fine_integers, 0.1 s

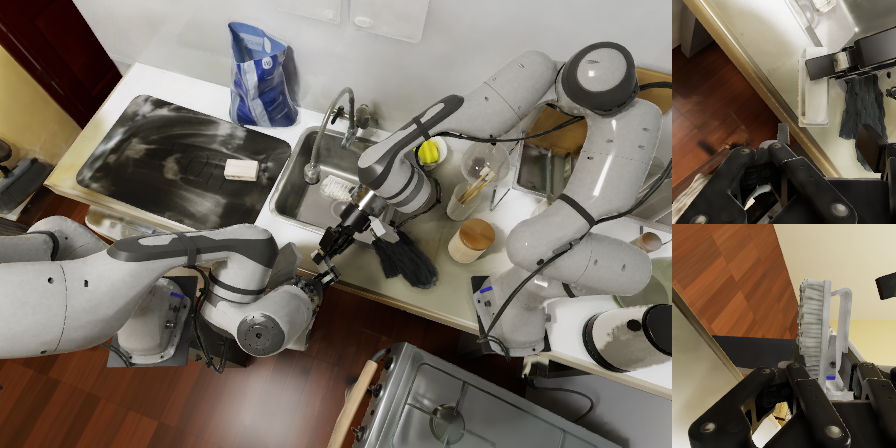R 79 26 122, -63 63 -44, -21 41 89, 34. L 7 26 182, 47 -24 -85, 42 -78 46, 62. Camera -245 -2 1070, 41 -1 -91, -2 -100 0
7907,2582,12182,7429,-22113,-12952,3426,664,2587,18215,25925,7531,5677,6196

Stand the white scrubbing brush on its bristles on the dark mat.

7985,2210,12040,7480,-22223,-12881,0,911,2308,18103,25821,7616,5752,6153
